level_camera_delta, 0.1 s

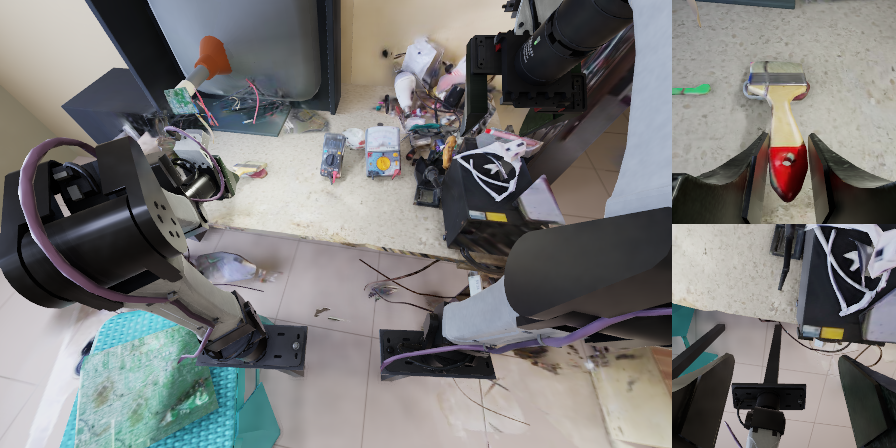R 238 244 342, 2 86 51, 100 0 -4, 87. L -282 463 462, 17 25 95, 98 -7 -16, 32. Camera 568, -2 83 56, 100 2 0

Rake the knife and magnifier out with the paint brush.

R500500500500500500499 L505488500513503497468
